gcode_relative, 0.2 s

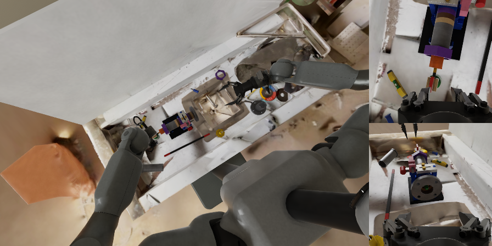R 413 -159 207, 20 78 -60, 97 -23 3, 89. L 421 286 190, 10 -13 -99, -99 -15 -8, 41. Camera 264 182 1069, 16 -9 -98, -52 -85 0

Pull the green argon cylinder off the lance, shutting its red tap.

T1 G91 G1 X11.4 Y31.3 Z-17.6 A1.6 B0.3 C6.3 S89.4
T2 G91 G1 X14.8 Y-3.6 Z-3.2 A4.6 B3.5 C-6.8 S30.2
